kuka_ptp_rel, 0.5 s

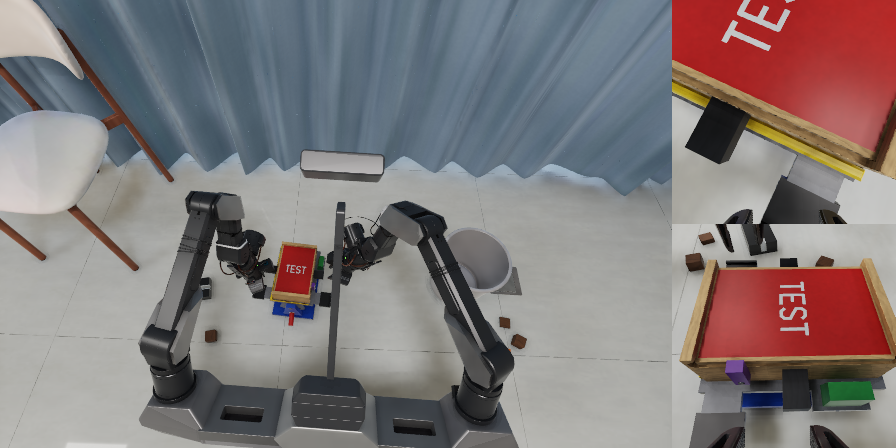R joints 37 136 -73 -19 6 -57, 299 7 213, 2 52 -85, 100 -5 -1, 34. L joints -13 129 -43 -35 1 58, 267 240 171, 5 -13 -99, -92 -38 0, 35. Camera -122 -13 1284, 49 1 -87, 6 -100 2

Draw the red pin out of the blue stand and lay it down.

R: PTP_REL {A1 -0.08, A2 0.32, A3 -0.82, A4 0.44, A5 0.02, A6 -0.11}
R: GRIP(32.8)
L: PTP_REL {A1 -4.13, A2 8.49, A3 8.59, A4 -17.89, A5 5.53, A6 -22.56}
L: GRIP(35.4)
